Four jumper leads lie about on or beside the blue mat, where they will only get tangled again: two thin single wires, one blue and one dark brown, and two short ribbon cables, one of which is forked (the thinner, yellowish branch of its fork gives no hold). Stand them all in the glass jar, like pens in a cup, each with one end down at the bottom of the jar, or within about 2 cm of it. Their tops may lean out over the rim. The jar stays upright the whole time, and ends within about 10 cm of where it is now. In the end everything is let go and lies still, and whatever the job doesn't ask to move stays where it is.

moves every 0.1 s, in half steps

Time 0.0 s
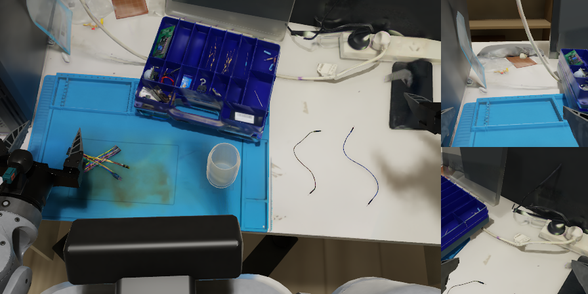C565 R588651348464558573589500545082e609616225 L443683340512526596599500488083e416653203

R496500507495492488500 L498504499491506510500
R492502512492482479500 L496510499482512517500
R482500524487470469500 L489512509476522528500
R480502529483462461500 L480522517470528534500
R474498534483456461500 L475506519469534536500
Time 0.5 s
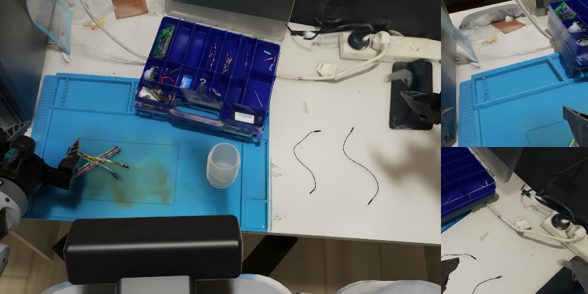C565 R586651352466574558574484565082e614611238 L441689340520551584594515469083e404651212

R474500534483454463500 L476492517470536534500
R473504531481452467500 L481474507471540533500
R471508531483450469500 L487462494472542529500
R472520527481448473500 L496454473474546527500
R472528521480446477500 L505456458476548524500e434382563
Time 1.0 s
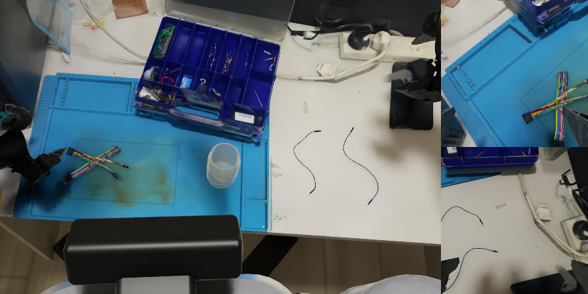C565 R581654358471591529533481593082e615608264 L440682336532577555569521431083e383634232

R474552508479446481500 L510464451475550519500e451388556
R474574496478446483500 L510472449474552517500
R480598477479454487500 L499480464477552512500
R485610468482462492500 L492486479479554508500
R492598466485474493500 L487492489482542505500
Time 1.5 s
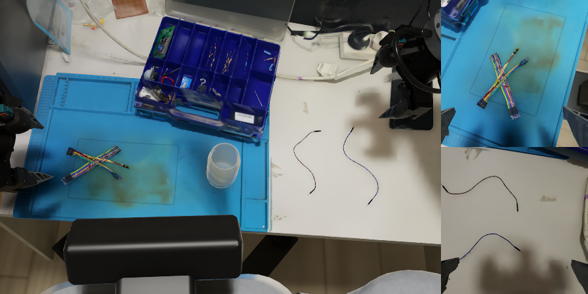C565 R577675354476597503491495599082e612609278 L443676325543588518526507404083e376612246

R493580470489480496500 L489494494485534501500
R494554479492484498500 L493496496490524499500
R499540485494490498500 L493500496491516501500
R498520493 L497502495496506501500
R501508496
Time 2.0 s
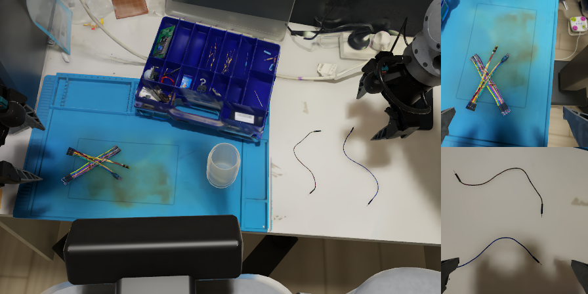C565 R576685351478597496481500598082e611611280 L441675324545589505510500401083e376603254

hold
hold
hold
R480508510499494502500
R459514523499486502500
R441542525499482504500
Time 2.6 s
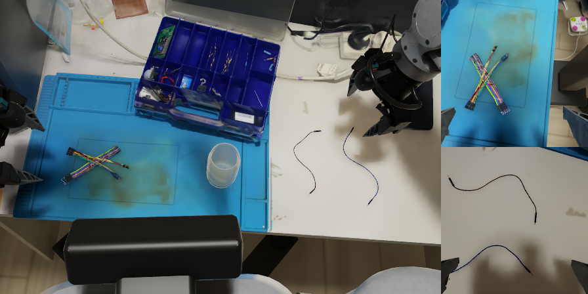C565 R571687354477597495475499597082e609612284 L441676324545589505511500401083e376603254

R436570523499480504500
R448574511495484503461
R460564506496488501461
R475546505500494500460
R484532499499496502473
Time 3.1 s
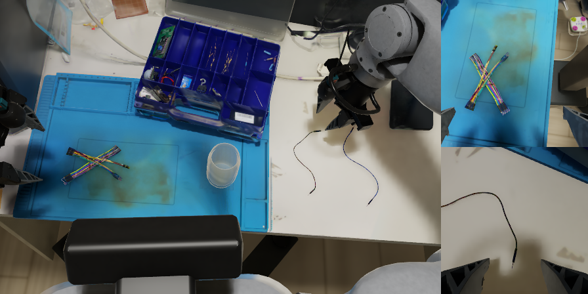C565 R561702357476597492465499594032e604616294 L441676324545589505511500401083e376604254

R492516498497498501485e493494510
R496506499e496492507
R501498504
R499496504
R499498502
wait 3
R496510501
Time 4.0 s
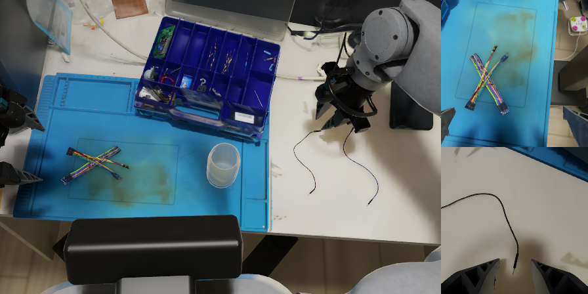C565 R560703357475596491465500594023e603616295 L441676324545589505511500401083e376604254

R494524498
R496534494
R497536491498502499500
R498530493
R502522494
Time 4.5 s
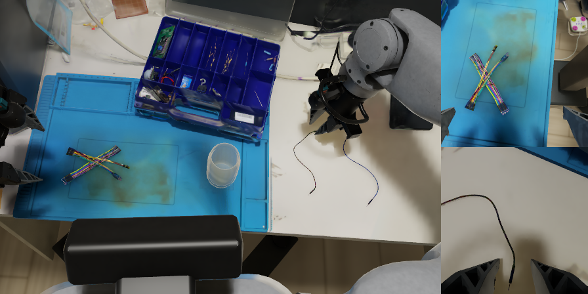C565 R559709357475596491466500594023e602618296 L441676324545589505511500401083e376604254

R503516497
R503512497
R501510496
R501510496
R503508497
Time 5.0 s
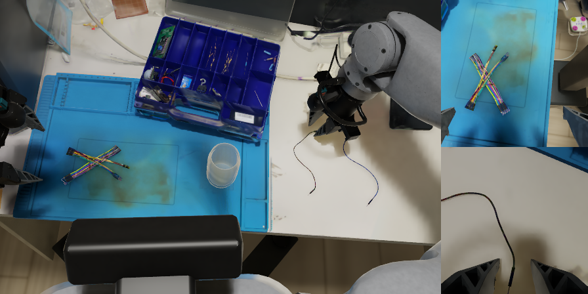C565 R559711357475596491466500594023e601618297 L441676324545589505511500401083e376604254

R503506497
R503504497
R501504496
R501504496
R501504496
hold
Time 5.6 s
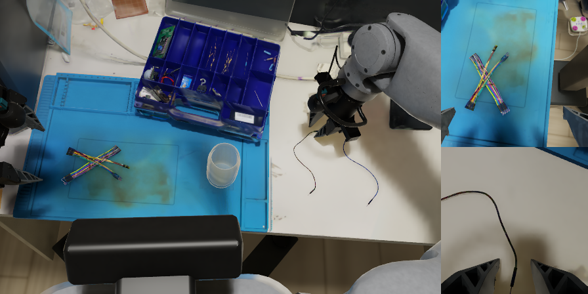C565 R559712356475596491466500594023e601618297 L441676324545589505511500401083e376604254

hold
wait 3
R500502500
R500502500500500500478
R500502500500500500478
R500500500500500500491
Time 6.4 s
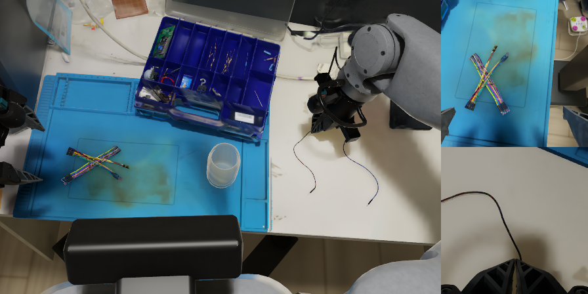C565 R559712356475596491466500594000e601618297 L441676324545589505511500401083e376604254

hold
hold
hold
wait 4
R500480500
R500460500
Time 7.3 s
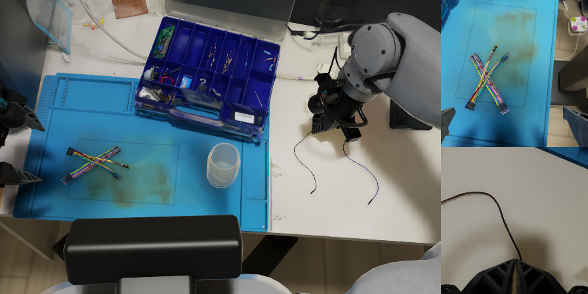C565 R559710355476597490465501594000e602618296 L441676324545589505511500401083e376604254

R497430503504500501500
R492412506506500502500
R482394505511498506500
R470384503516494509500
R458382499521494513500
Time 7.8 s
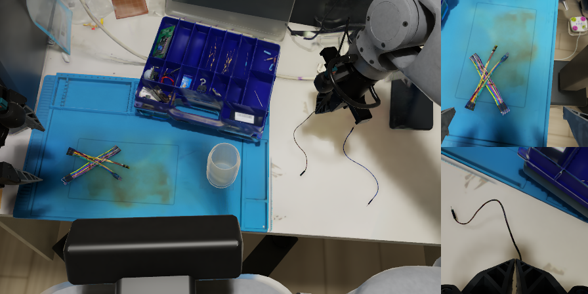C565 R554687355472596497463492593000e606611290 L441676324545589505511500401083e376604254

R452384499523494514500
R435398494527492515500
R421410491529490514500
R408430487531490514500e509482478
R401440487532490517500
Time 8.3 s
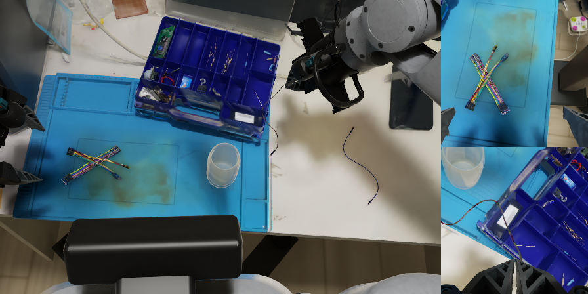C565 R535665354459590518459465584000e610607283 L441676324545589505511500401083e376604254

R419456484525492512500
R433466487520494509500
R452476491515494507500
R468482496510496503500
R484490499
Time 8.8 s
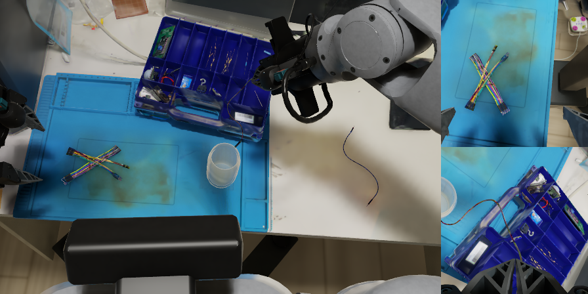C565 R522659351453584527459452577000e610606282 L441676324545589505511500401083e376604254

R492492499
R497494501
R497496501
R497496501
R497496501
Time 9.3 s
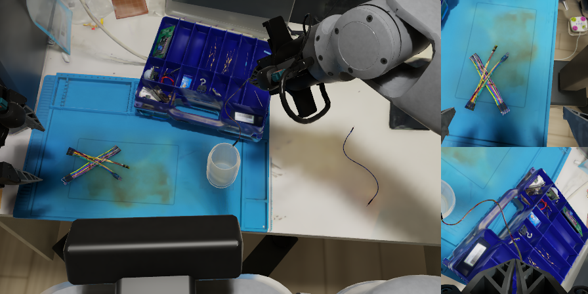C565 R521659351453584528459451577000e610606283 L441676324545589505511500401083e376604254

hold
hold
hold
R491502489
R483502480
R481524475
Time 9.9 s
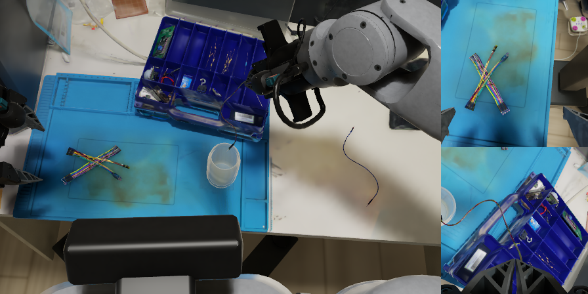C565 R519659349453583529459450576000e610606283 L441676324545589505511500401083e376604254

R483546476
R493564477
R502568482
R509568486
R511568485
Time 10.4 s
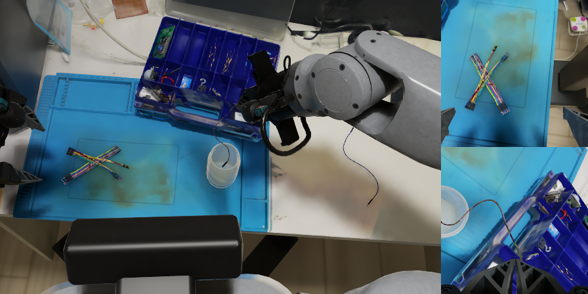C565 R518673346453583529459450576000e610609282 L441676324545589505511500401083e376604254

R511558485
R513548485
R509532490
R507524492
R506514496
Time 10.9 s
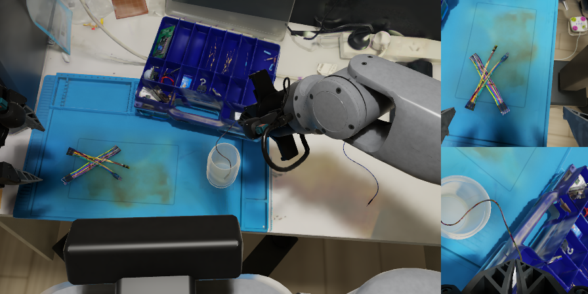C565 R519681344453583528458450576000e611611281 L441676324545589505511500401083e376604254

R505510497
R504506499
R503506499
R503504499
R503504499
R503504499
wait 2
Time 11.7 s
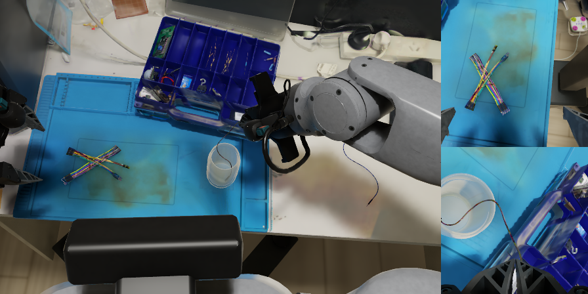C565 R520682344453584528459451577000e611611281 L441676324545589505511500401083e376604254

hold
hold
R500500500500500500522
R500500500500500500522
R500500500500500500515
hold
